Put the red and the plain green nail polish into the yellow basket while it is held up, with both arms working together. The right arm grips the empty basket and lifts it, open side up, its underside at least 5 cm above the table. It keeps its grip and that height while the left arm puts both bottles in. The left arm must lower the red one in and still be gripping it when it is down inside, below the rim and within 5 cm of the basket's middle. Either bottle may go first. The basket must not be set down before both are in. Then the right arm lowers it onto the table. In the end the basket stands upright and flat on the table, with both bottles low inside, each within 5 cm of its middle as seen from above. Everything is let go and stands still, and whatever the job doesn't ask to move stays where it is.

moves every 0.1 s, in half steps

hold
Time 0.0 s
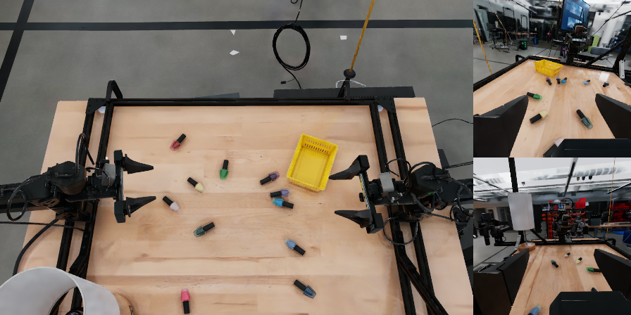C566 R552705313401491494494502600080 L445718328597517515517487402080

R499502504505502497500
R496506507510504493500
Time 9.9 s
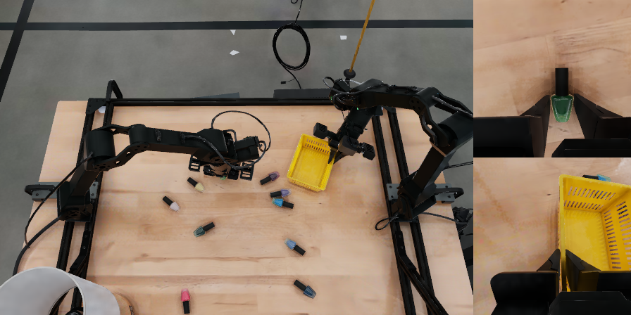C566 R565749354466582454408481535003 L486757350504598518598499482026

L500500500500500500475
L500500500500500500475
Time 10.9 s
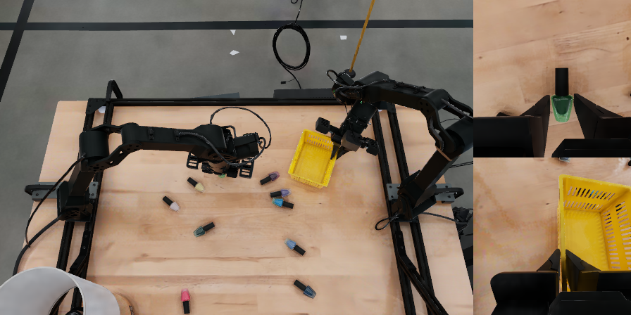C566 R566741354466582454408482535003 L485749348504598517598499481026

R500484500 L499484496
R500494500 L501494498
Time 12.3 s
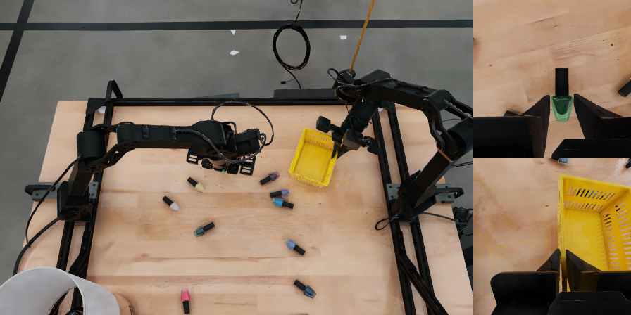C566 R566740354466582454408482535003 L486741350505597523597501474026

L495368538530538503490
L491374533530536504490
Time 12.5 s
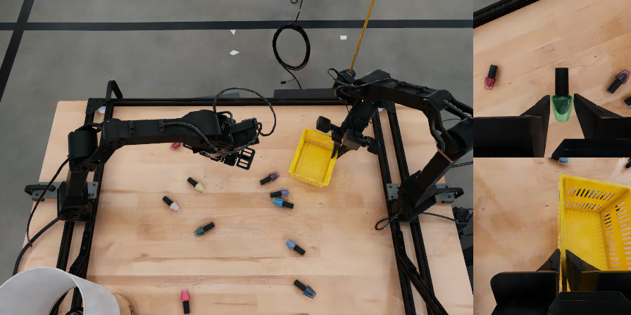C566 R566740354466582454408482535003 L486728354508594532592505462026

L490412522522524504490
L493464509510510503490
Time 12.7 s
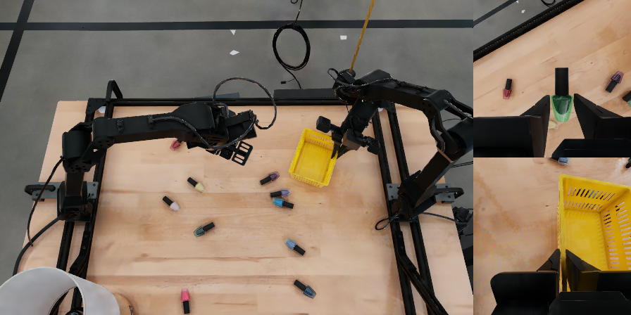C566 R566740354466582454408482535003 L485720356510592538589509455026

L495494503
hold
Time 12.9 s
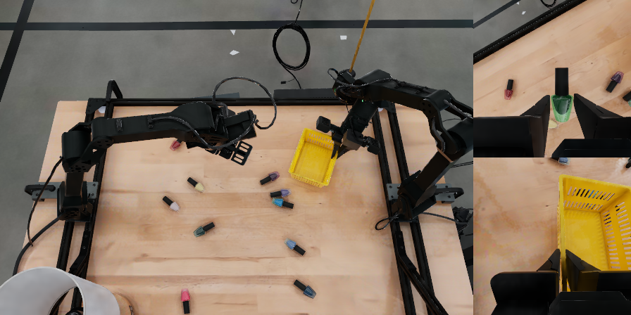C566 R566740354466582454408482535003 L485720356509592538589509455026

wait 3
R492498506
R470496516501504498497
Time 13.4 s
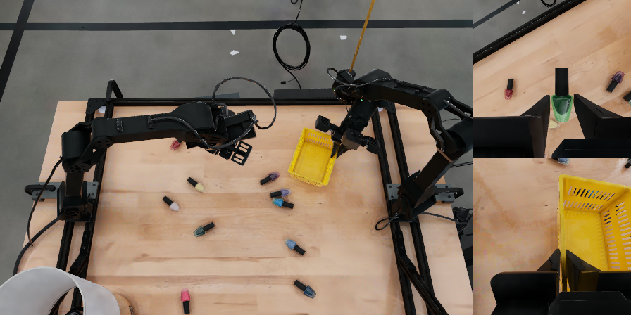C566 R565740355466582454408482535003 L484720356509592538589509455026

R440490528503506497497
R408484538503510497497
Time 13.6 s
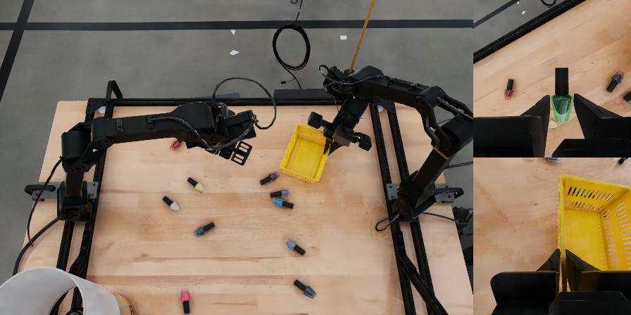C566 R558739358466583456409483537003 L484720356509592538589509455026

R381480537502512499497
R363480527502512499497
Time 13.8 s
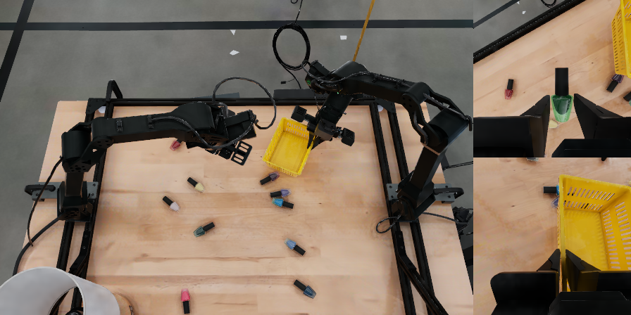C566 R545737361465584458410483541003 L484720356509592538589509455026

R353480512500512500497
R351478497498512501497
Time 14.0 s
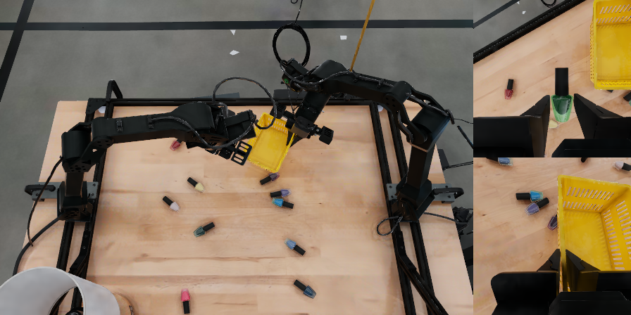C566 R530735362463584460412483544003 L484720356509592538589509455026

R357478482495512503498
R377482473494508505498
